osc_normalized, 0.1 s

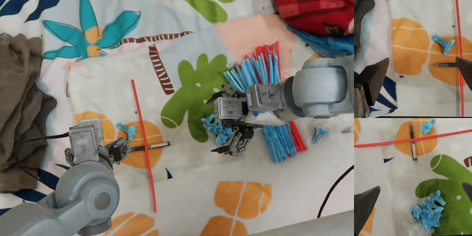R 326 -66 120, 8 58 -81, 99 -14 0, 100. L 347 163 119, 45 -2 -89, -6 -100 0, 81. Camera 117 52 1203, 22 -5 -97, -22 -97 0

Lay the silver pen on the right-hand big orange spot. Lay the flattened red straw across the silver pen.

[0.000, 0.000, 0.000, 0.000, 0.000, 0.000, -1.00, 0.001, 0.017, 0.003, 0.007, 0.000, 0.000, -1.00]
